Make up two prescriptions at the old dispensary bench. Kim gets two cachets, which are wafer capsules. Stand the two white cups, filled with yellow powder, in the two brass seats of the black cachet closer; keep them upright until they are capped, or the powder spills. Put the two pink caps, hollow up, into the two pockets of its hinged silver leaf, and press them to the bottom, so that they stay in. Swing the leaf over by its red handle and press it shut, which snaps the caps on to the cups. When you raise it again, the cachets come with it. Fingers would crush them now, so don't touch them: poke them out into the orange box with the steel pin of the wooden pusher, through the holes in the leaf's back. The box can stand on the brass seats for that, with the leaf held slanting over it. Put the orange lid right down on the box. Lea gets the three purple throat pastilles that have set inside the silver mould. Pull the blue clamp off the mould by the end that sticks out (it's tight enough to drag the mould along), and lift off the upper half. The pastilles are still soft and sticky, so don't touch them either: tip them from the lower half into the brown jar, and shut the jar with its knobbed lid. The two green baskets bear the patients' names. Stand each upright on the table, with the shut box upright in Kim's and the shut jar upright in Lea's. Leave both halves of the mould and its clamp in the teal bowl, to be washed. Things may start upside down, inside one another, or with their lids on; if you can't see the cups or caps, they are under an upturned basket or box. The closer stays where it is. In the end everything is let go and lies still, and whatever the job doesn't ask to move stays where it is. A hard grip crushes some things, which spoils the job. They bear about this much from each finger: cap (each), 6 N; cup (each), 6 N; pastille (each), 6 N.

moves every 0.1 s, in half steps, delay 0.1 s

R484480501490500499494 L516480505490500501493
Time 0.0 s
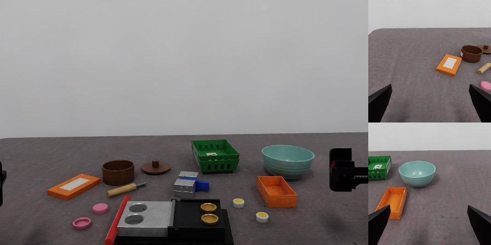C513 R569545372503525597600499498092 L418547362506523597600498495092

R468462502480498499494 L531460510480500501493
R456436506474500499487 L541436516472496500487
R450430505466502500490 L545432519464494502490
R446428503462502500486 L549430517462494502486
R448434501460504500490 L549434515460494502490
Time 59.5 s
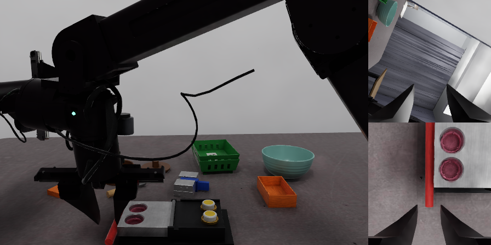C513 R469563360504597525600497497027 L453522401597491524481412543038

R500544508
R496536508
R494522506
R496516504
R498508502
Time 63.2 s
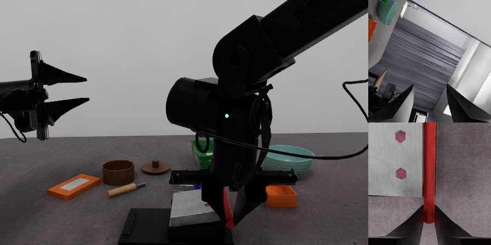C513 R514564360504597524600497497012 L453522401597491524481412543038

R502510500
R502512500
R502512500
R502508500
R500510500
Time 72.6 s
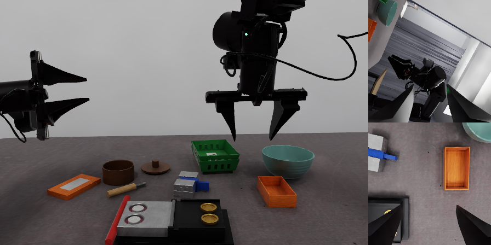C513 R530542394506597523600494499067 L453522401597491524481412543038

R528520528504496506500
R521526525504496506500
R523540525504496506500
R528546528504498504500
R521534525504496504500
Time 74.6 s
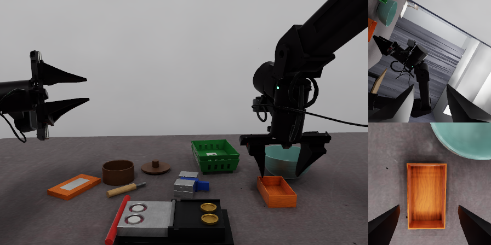C513 R545563403504597524600495501069 L453522401597491524481412543038

R496496504
hold
hold
hold
R500518506
R499540510
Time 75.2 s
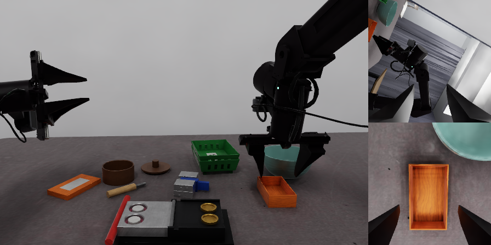C513 R545563404503597524600497501069 L453522401597491524481412543038

R499548510
R500544508
R500528506
R500520504
R500512500
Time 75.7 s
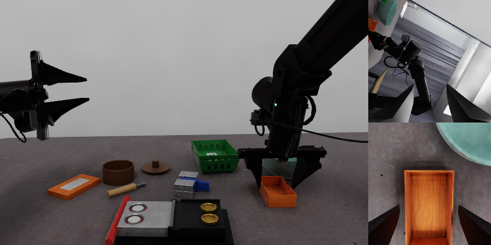C513 R545571406503597525600497501069 L453522401597491524481412543038

R500510498
R500508496498500500472
R500506498498500500472
R500506496498500500484
R502506498498500500489
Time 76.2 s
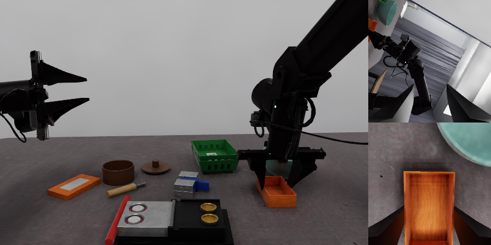C513 R545571406502597525600497501053 L453522401597491524481412543038

R502506498498500500489
R502506498498500500489
R502488498
R502472498
R500456496
R500446498
R500436498
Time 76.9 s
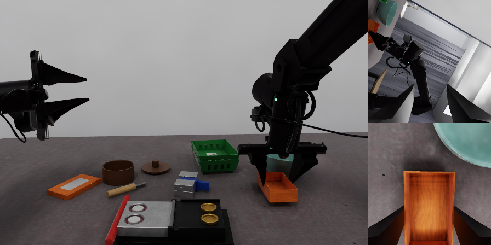C513 R545566406503597524600497501053 L453522401597491524481412543038

R500430498
R477446479
R454464457
R452480457500502500490
R454486457
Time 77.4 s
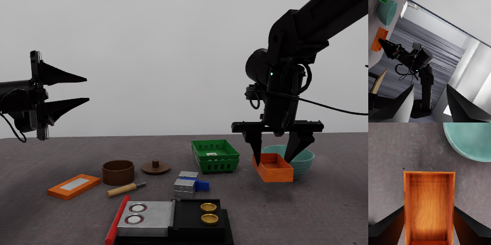C513 R538556401501597524600498503053 L453522401597491524481412543038

R454490457502508498490
R447492453500506498490
R445494453500506500490
R449496453502508500490
R449496453502508498490
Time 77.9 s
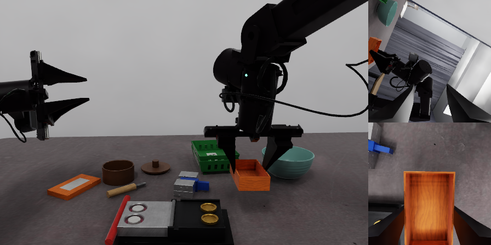C513 R526556391502597523600498501054 L453522401597491524481412543038

R449498453502506498490
R454500457504506498490
R462502466504508498490
R469502474502508498490
R485498487502506498490
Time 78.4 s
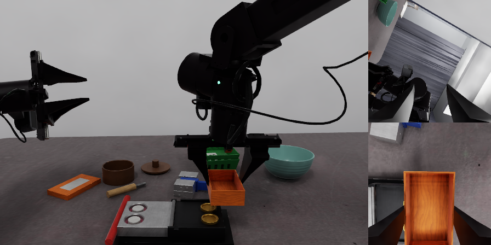C513 R513558381502597523600498499054 L453522401597491524481412543038

R489496489
R489498489
R487500489
R488498491
R492496494
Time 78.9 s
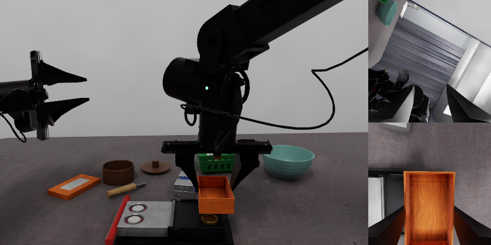C513 R509559377503597523600498498054 L453522401597491524481412543038

R492496494
R490498493
R490498493
R494496498
R500492504
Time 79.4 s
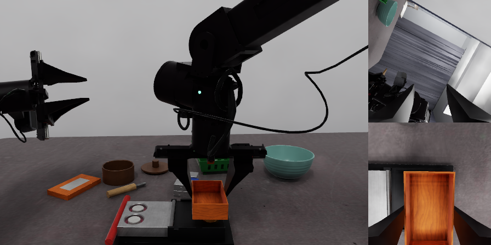C513 R507560375503597522600497498054 L453522401597491524481412543038

R502492506
R504494504
R504494504
R504494504
R502494502
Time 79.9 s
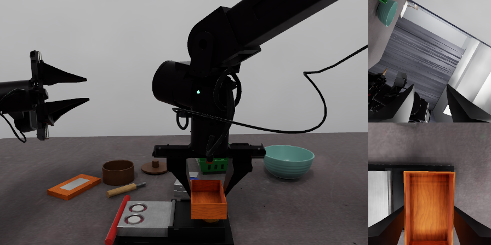C513 R507560375503597523600497498054 L453522401597491524481412543038

R502496500
R502496500
hold
hold
hold
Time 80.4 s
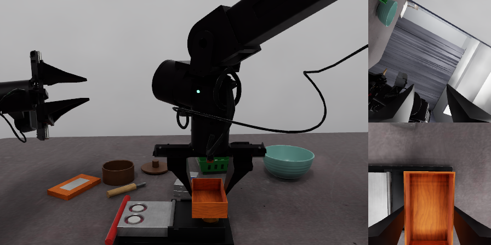C513 R507559375504597524600497497054 L453522401597491524481412543038

hold
R500510502 L502514500513500511500
R500518502502502498490 L502526500525502519500
R500522502 L504536496531504526500
R500524502 L504540496535506526500
R498520502 L504542494537506526500
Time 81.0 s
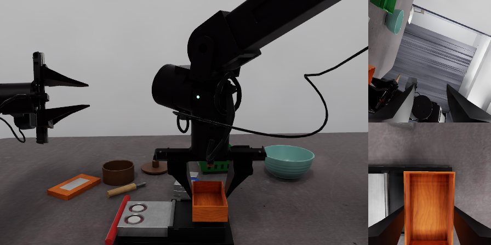C513 R507561375505597525600496496054 L453526402597499523491405531038

R498514502 L502542492539508526500
R498510502 L502540492539506526500
R500508500 L502542492539506526500
R500508500498500500514 L504538494539506524491
R500506500498500500511 L504536496539506524491
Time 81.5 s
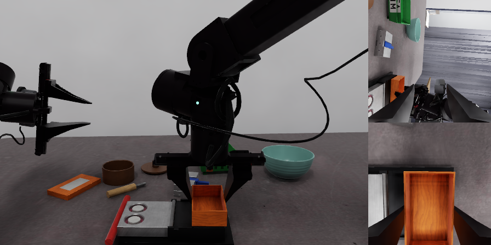C513 R507563376504597525600496496055 L453535402597513520512401504036

R500506500498500500507 L502534498539506524495
R500504500 L502532500537504526500
R498488496 L502532500537504526500
R498474494 L502534498537506524500
R500458492 L502532500539506524500
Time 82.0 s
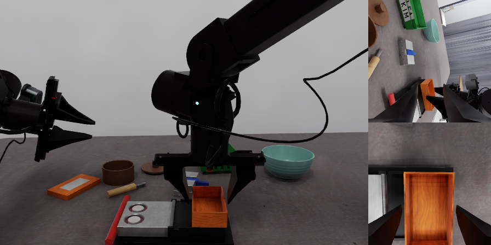C513 R507562376505597525600496496064 L453543402594528522533409475030

R501448490 L502530500539506524500
R501466490 L502530502539504526500
R502486492 L502530502539504526500
R504498494 L502530502539504524500
R502498496 L502528504539506524500
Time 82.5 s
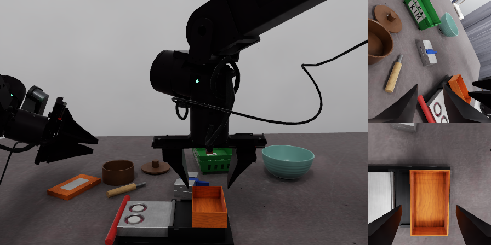C513 R507555375505597525600496496064 L454551401588539528548427451030

R500498496 L502528504539506524500
R500498496 L504528504539506524500
L504528504539504524500
L502528506539504524500
L502526506539504526500
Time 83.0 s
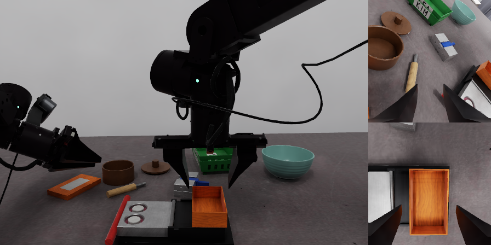C513 R507555375505597525600496496064 L454558401581547536557454432030

L502526506539506526500
L504522506535506522500
L502518506531504518500
L502516506525502515500
L502508504516502509500
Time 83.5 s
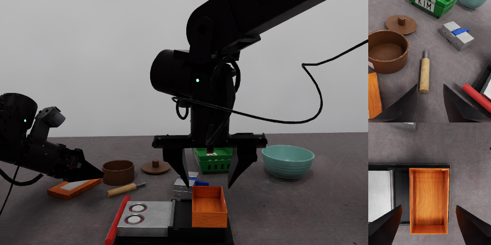C513 R507555374505597524600496496064 L455564401574551544560480423030

L502508504514502509500
L504510502516502509500
L504514502517502511500
L504512504517502511500
L502506504514502509500
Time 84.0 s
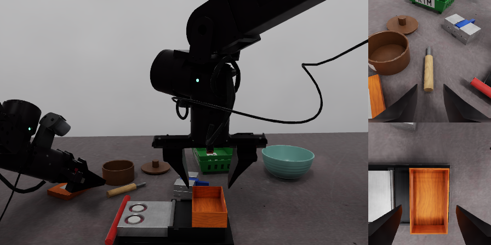C513 R507555374505597524600496496064 L456566402570551549560494420030

L502502502508502504500
hold
hold
hold
hold
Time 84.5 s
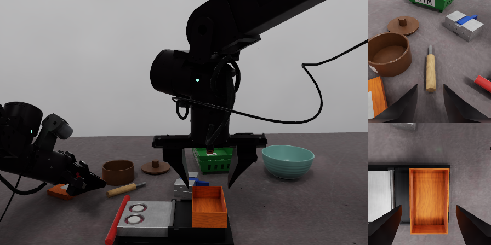C513 R507555374505597524600496496064 L456567402569552551560499420030

R482488493 L514514509
R467478488 L525530517
R445480479500500500487 L525528519
R439490475500500498487 L517516517
R441494477500502498493 L513510515
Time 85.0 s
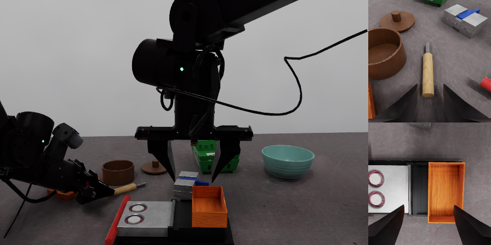C513 R499551371503597524600498497055 L460572404569552550559499419030

R441502479500502498489 L509508511
R439508479502504496489 L506506508
R437514476502502496494 L504504508
R439522477502502496486 L504500506
R441530481500502498487
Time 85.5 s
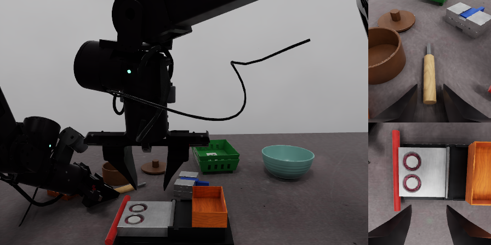C513 R482552364503597524600498498038 L461575406569552550559500419030

R443534483502504496493
R449546485 L500498502500498498476
R457558488 L500498502500498498476
R474542497 L500500502500498498488
R490518505 L500502498500500500493
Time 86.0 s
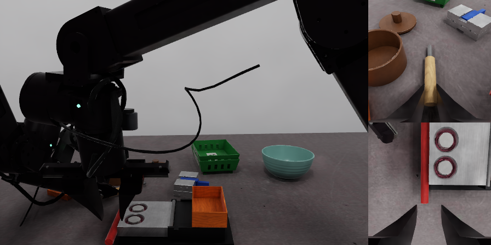C513 R469563359504597523600496497028 L462574406569551551560500420013

R497502510 L500500498500500500493
R500502508 L498478500500500500493
R500502508 L496456500
R502504508 L484436503
R502504506 L474432507
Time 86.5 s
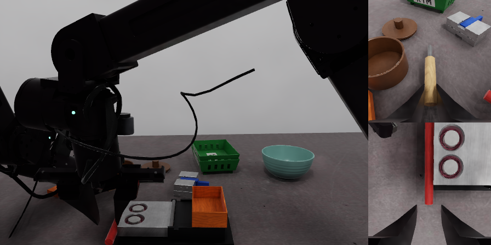C513 R469562359504597524600497497028 L461569406569551551560500420013

R502504504 L472436504
L462446504
L452454507
L443456511
L441470511
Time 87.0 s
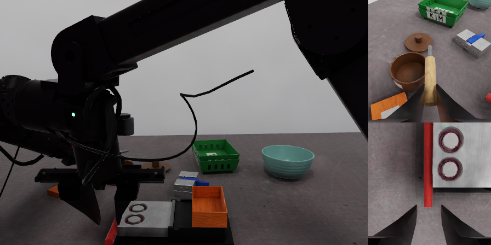C513 R469563360505597525600496496028 L451555410568551552561499421013

L441484509
L448494507
L460494506
L482494503
L486502501
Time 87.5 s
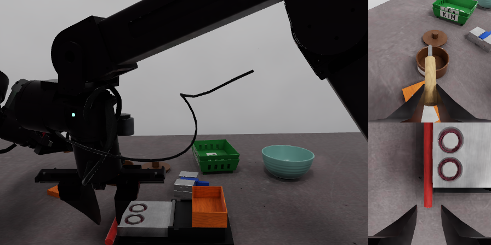C513 R469563360505597525600496496028 L438552413568551552561499421013

L484506503
L482506503
L486504503
L490502501
L490502501
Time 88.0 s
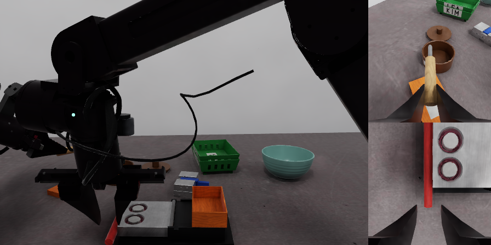C513 R469563360505597525600496496028 L434554414569552551561499420013

L490502501
L490502503
L496500502
hold
L502494498
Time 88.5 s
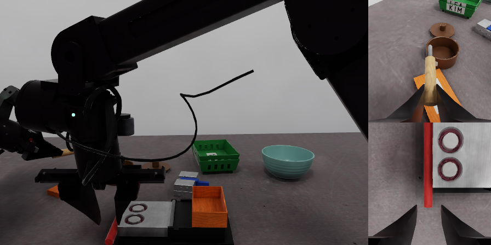C513 R469563360505597525600496496028 L432555414568552551561499420013

L502496498
L502496498
hold
hold
hold
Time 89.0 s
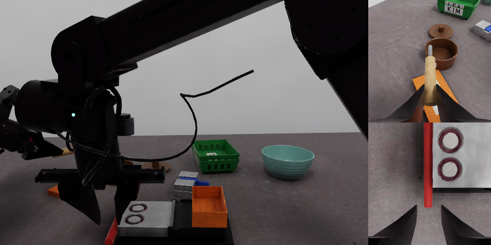C513 R469563360505597525600496496028 L432555414570551551560499420013

hold
hold
R500520504
R498540508
R498544508
R500536506498498502500
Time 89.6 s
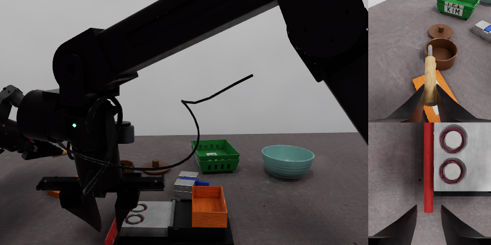C513 R469567361505597525600496496028 L432555414570551551559499420014

R498520504
R498514502
R498508498
R498506496
R498504494498500500471
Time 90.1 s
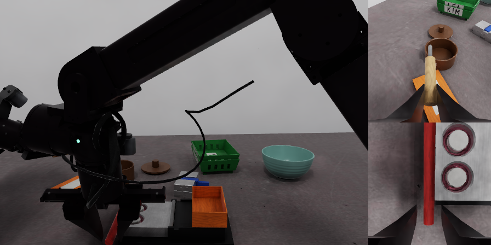C513 R469571362504597525600497497028 L432555414570551551559499420014

R500502494498500500471
R498500496498500502486
R500500496498500500488
R500500496498500500488
R500500496498500500488
R500476496499500512490
R502450496499500522490
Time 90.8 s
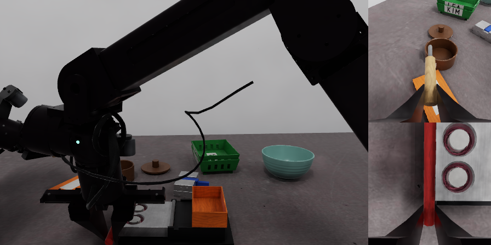C513 R469571362503597525600498497012 L432555414570551551559499420014

R512428495498500530490
R522420495500500532490
R518450495499500520490
R526458495499500520490 L517494489496504506490
R538454494498500528490 L533490478491510512490
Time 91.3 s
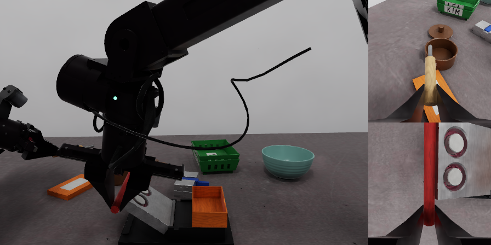C513 R472557362482595526598519497012 L432555414570551550559499419014

R534462494499500518490 L527492481493508512490
R536472494499500518490 L534494474491510516490
R544472496499500524490 L544492464487512521490
R546472495499500520490 L542488468489512519490
R546484495499500520490 L542490466487514519490
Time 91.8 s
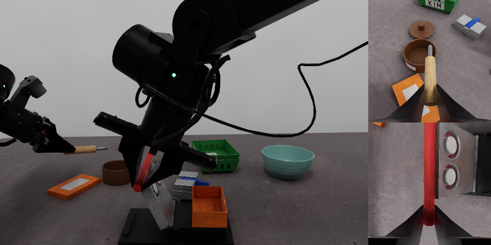C513 R482548362465590527593537497012 L442551408569561539551498414014

R554488493499500524490 L544492460485514523490
R548490495499500520490 L542490464487512519490
R548500495499500520490 L542488464487514519490
R554506493499500526490 L546490461485514523490
R548506495499498520490 L540492464487514519490
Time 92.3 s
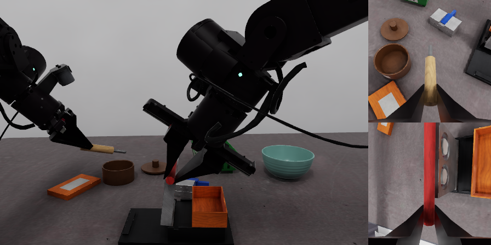C513 R494546361449581528584554497012 L453547401563574525540496409014

R538512494499498518490 L540494462485514519490
R536514496499498522490 L544490460485514523490
R528512498499500518490 L542492462487512519490
R518510497499500514490 L540492462485512519490
R512508497499500512490 L542492460483512523490
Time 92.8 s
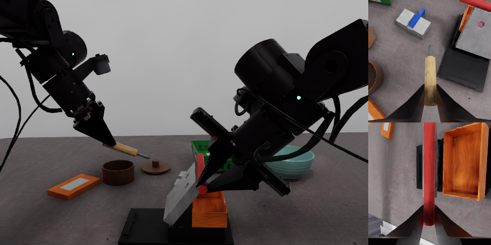C513 R505549361438573528576565498012 L466544393553584508527491404014

R510506497500500508490 L538492464485512519490
R502500496 L536494464485510519490
R498498498 L532496468487510521490
R498496498 L534494466489510519490
R498496498 L522496473491506514490
